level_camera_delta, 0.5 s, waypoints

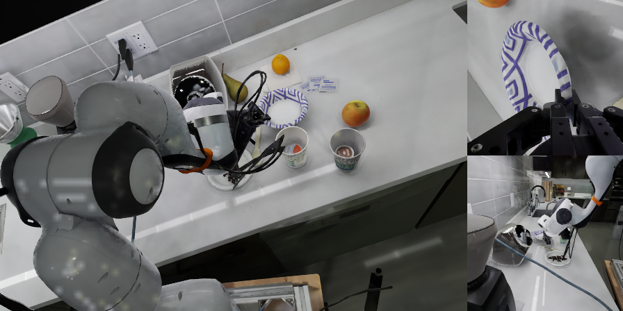R -129 863 586, 63 65 43, -56 76 -34, 10. Camera 925, -23 85 47, 97 26 0

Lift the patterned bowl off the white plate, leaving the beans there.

R508525504497500499499
